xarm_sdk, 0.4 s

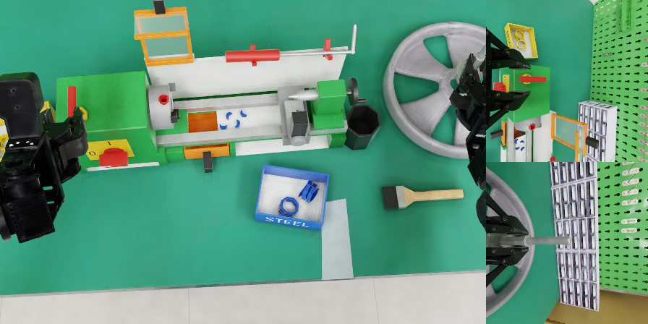R 679 -411 121, 96 -15 -24, -15 -99 -1, 19. L 513 295 284, 78 4 -63, 6 -100 1, 35. Camera 139 38 1089, 35 -1 -94, -3 -100 0
right.set_servo_cartesian([678.8, -410.6, 121.0, -177.7, -76.1, -11.0])
right.set_gripper_position(159)
left.set_servo_cartesian([513.1, 294.7, 284.5, 179.3, -51.2, 4.0])
left.set_gripper_position(290)

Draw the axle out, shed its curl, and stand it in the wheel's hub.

right.set_servo_cartesian([676.8, -409.9, 81.9, -178.0, -75.8, -10.8])
right.set_gripper_position(0)
left.set_servo_cartesian([512.9, 294.8, 284.4, 179.3, -51.2, 4.0])
left.set_gripper_position(296)
